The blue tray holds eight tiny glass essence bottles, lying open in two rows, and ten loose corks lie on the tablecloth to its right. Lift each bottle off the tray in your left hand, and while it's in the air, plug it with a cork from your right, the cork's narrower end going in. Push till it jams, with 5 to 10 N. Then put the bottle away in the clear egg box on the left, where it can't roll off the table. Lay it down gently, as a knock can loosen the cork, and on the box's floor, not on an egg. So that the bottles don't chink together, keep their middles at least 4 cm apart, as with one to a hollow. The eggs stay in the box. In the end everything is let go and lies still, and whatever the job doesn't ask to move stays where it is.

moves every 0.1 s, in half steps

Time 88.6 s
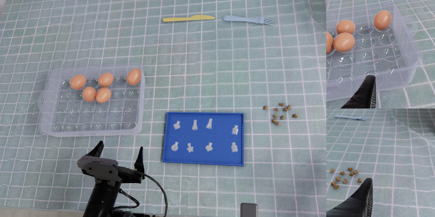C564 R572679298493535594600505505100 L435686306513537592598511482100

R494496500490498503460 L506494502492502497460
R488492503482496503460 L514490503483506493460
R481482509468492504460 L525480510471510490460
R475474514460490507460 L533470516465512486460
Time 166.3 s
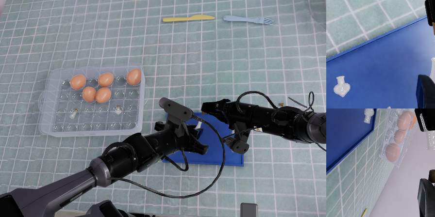C564 R487687328414533539460409490007 L483693316546577544582482445015

hold
hold
hold
L502498506500500502504
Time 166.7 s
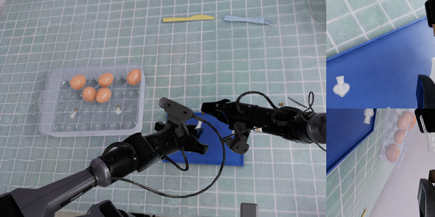C564 R487687328414533539460409490007 L483693316546577544582482446015

L505496510
L505496510
L503498508
L501500508
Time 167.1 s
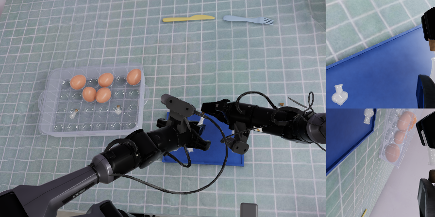C564 R487687328414533539460409490007 L485691318547576545582482446015

L498502506
L496504502
L494506498
L494506496
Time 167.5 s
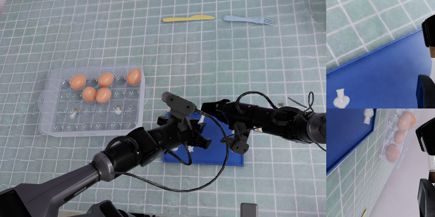C564 R487687328414533539460409490007 L485691319546576545582483445015

L494504496
L496504496
L496504496
hold
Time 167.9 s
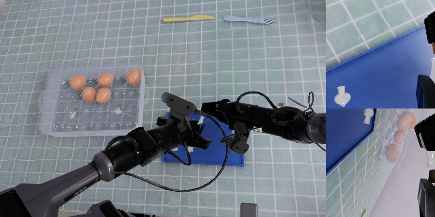C564 R487687328414533539460409490007 L485692319546577544582483445015

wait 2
L500498500
L498496502
L500496504
L502494504
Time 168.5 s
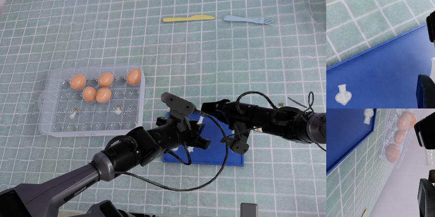C564 R487687328414533539460409490007 L484692319545578544582483446015

L502494504
L502496504
L504496506
L504496506
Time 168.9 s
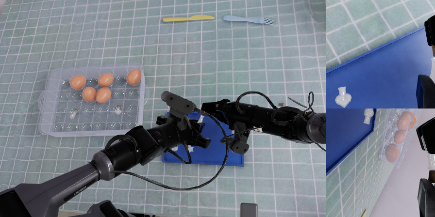C564 R487687328414533539460409490007 L485691319545577544582483446015

L505496508
L505496510
L507496512
L509494511
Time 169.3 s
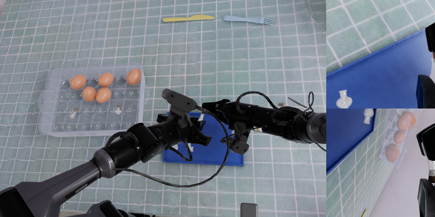C564 R487687328414533539461409490007 L485691320545578544582483446015

L507496508
L504496506
L504496506
L504496506
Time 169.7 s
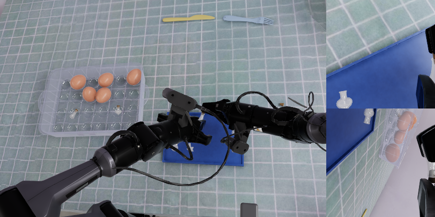C564 R487687328414533539460409490007 L485691321545578544582483446015

L504496506
L504496506
L504496504
L504498504
L502498502
L502498502
L502496502
L502498502
L502498502
L502498502
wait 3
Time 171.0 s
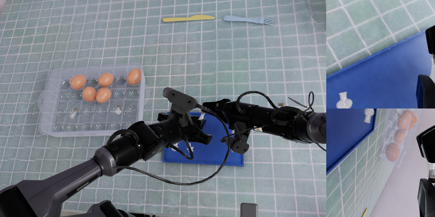C564 R487687328414533540460409491007 L485691321545578544582483446015

R498500498500500502514
R498500498500500502513
R500500500500500500507
R504504504 L496504496
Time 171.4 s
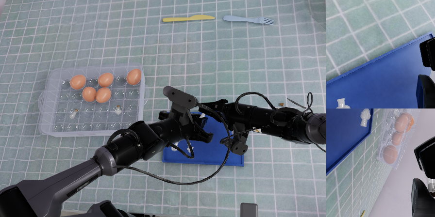C564 R486686327413532539462408490019 L487690322547576545582482445015

R506504506 L494506494
R506504506 L494506494
R511498515 L494506494
R516492525 L496506496
R514490527506502496500 L498504496
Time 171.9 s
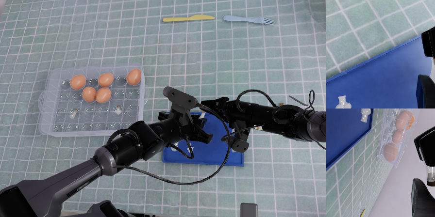C564 R487686329414532539461408490019 L486690322546577544582483445015

R510492523511502491500
R505492518517502489500
R505490518521502488500
R503488516516502493495
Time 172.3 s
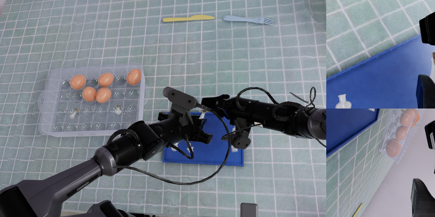C564 R488686331415534541456412483018 L486690321546577544582483446015

R503488512510502497495
R503488508506502500494
R502490506504502500495
R500490506502504500495
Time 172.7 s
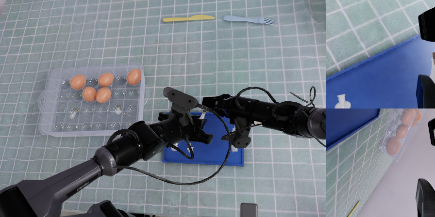C564 R488686332416534541455413480008 L486690321546577544582483446015

R500490506502504500495
R502492506502502500495
R500494502
hold
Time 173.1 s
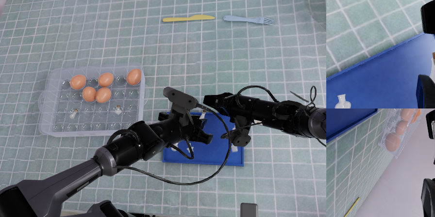C564 R488685333416534543455413480000 L486690321546577544582483446015

hold
hold
R495506490
R491510483
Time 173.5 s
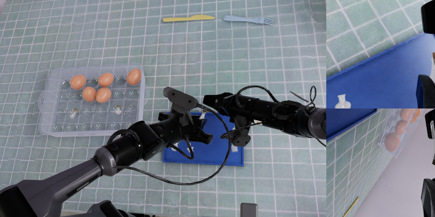C564 R488685332416533543455413480000 L486690321546577544582483446015

R489512481
R493514480 L500500502
R494518478 L500498504
R497518480 L502498506
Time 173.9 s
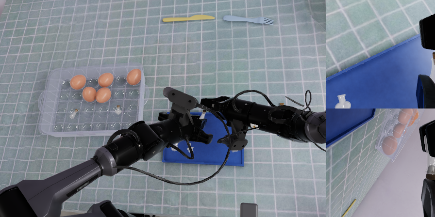C564 R486685330416533543455413479000 L486690321546577544582483445015

R497516482 L503496508
R499516482 L503494510
R499516482 L503494512
R497518480 L505492512
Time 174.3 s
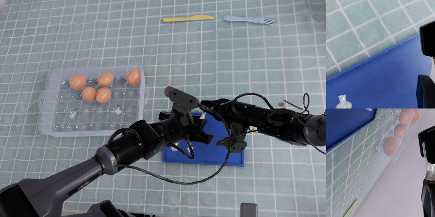C564 R486686330417533544455413479000 L486691321545578543582484445015

R497516482 L505492512
R495514482 L505490512
R495514482 L505490510
R495514482 L505490510
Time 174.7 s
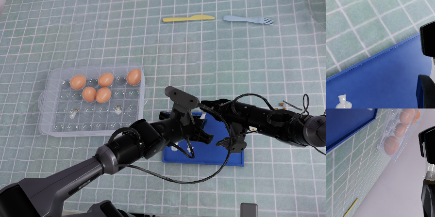C564 R486686330417533545454413480000 L486691321545579543582484444015

R495514480 L505490510
R495514480 L505492510
R495514482 L505492510
R495512484 L505492508
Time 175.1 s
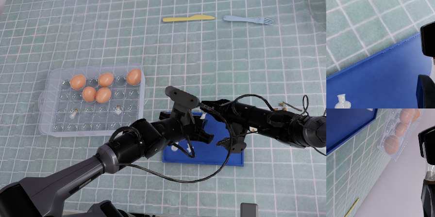C564 R486686330417533545455413481000 L486691321544579542582483445015

R495510484 L503490508
R497508484 L505488510
R497508486 L505490510
R497508488 L503490508
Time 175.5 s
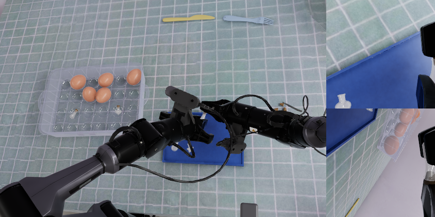C564 R486686329417532545456412481000 L486691321544579542582484445015

R495508486 L503490508
R495508486 L503490508
R497506488 L503490508
R497506488 L503492508
R495508488 L503492508
R495508488 L503490508
R497506488 L503490508
R497508488 L503490508
R495506488 L503492508
R500504498 L500494500
R502500506 L496498494
R523492508498498498500 L466500496502496504500
R541482511 L436500502505496510500
R553478514498502496500 L420502504505498516500
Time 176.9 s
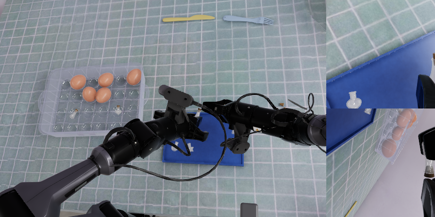C564 R488685327415533541456413479000 L481689324543577547584485447015

R559490516491512493513 L412510498500498522500
R562492526487524491513 L407526486492498529500
R564496532485532489509 L400534481486496531500
R555496534487530491500 L422534475486498525500
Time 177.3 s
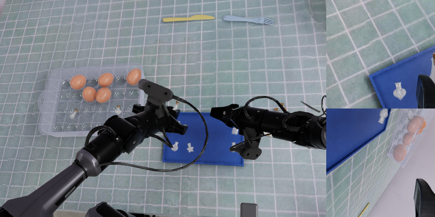C564 R494687324419542541450415487013 L468687328533580551587496451015

R551496537487532493500 L424532475482498523500
R549498537485534493500 L420530477480496523500
R551502535483536491500 L410528480480496525500
R542498531486530495500 L432522479481498519500
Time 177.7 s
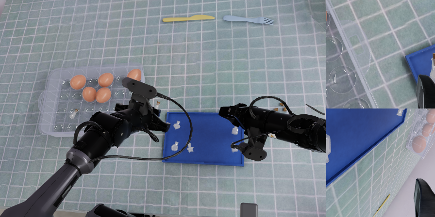C564 R499689325426550546443418499014 L454689330521585549589503455015

R542500529486530495500 L432520479479498517500
R542500529483532493500 L428520479475496518500
R544502529481534493500 L419522482473494518500
R538498529486530495500 L438526476475498514500
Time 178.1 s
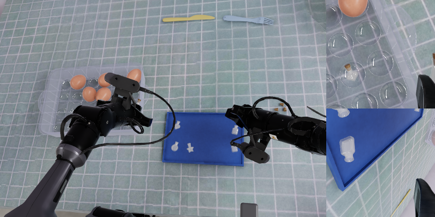C564 R503692324434558548439422513014 L442688332512588546591509460015

R538496529488530497500 L440530476471498512500
R538496529486532495500 L436530476467498510500
R542498527484534495500 L426528479465496510500
R536494528486530497500 L446528476468500506500
